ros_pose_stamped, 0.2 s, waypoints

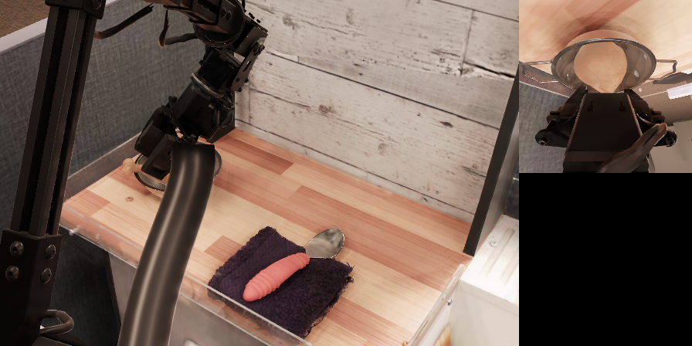R 283 176 49, -56 34 -75, -58 -82 6, 40. Camera -101 -259 453, 64 48 -60, 61 -80 0
pose: {position: {x: 0.2830, y: 0.1761, z: 0.0495}, orientation: {x: -0.890, y: 0.292, z: 0.342, w: 0.080}}
gripper: {position: 0.0399}

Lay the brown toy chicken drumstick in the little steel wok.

pose: {position: {x: 0.2832, y: 0.1762, z: 0.0572}, orientation: {x: -0.890, y: 0.293, z: 0.342, w: 0.080}}
gripper: {position: 0.0415}
